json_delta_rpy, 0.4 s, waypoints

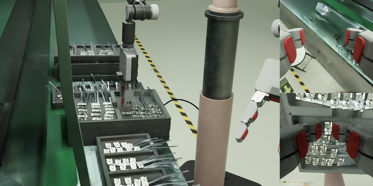R 373 -253 120, 4 -3 -100, -68 -73 0, 32. L 620 404 301, 75 0 -66, 1 -100 1, 106. Base. Camera 1570 667 890, -74 -52 -42, -58 82 0

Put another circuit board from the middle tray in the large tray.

{"right": {"position": {"x": 0.4, "y": -1.0, "z": 19.3}, "rotation": {"roll": -0.2, "pitch": 0.0, "yaw": 0.0}, "grip": 0.92}, "left": {"rotation": {"roll": 0.1, "pitch": 0.0, "yaw": 0.0}}}
